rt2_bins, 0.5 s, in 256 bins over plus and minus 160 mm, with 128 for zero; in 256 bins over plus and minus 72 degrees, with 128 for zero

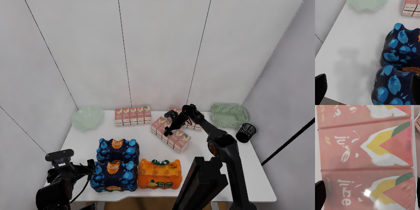R 463 -60 73, 7 36 -93, 71 -68 -21, 99. L 147 347 270, 65 21 -73, 29 -96 -2, 100. Camera -115 51 891, 70 -2 -72, 0 -100 3

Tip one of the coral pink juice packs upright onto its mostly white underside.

0 108 143 134 107 107 132 33 128 128 128 128 128 128 0
